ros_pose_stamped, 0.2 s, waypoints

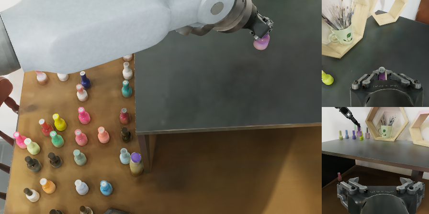R 297 -469 299, 89 36 -28, 38 -93 1, 102. L 564 -250 414, 38 -59 -72, -84 -55 1, 16. Camera 92 -15 986, 46 -2 -89, -5 -100 0
right_pose: {position: {x: 0.2970, y: -0.4693, z: 0.2988}, orientation: {x: -0.785, y: -0.157, z: -0.589, w: 0.110}}
right_gripper: {position: 0.1018}
left_pose: {position: {x: 0.5641, y: -0.2500, z: 0.4143}, orientation: {x: 0.816, y: -0.440, z: 0.329, w: 0.182}}
left_gripper: {position: 0.0158}

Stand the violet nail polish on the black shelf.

left_pose: {position: {x: 0.5732, y: -0.2704, z: 0.3893}, orientation: {x: 0.822, y: -0.411, z: 0.353, w: 0.177}}
left_gripper: {position: 0.0000}
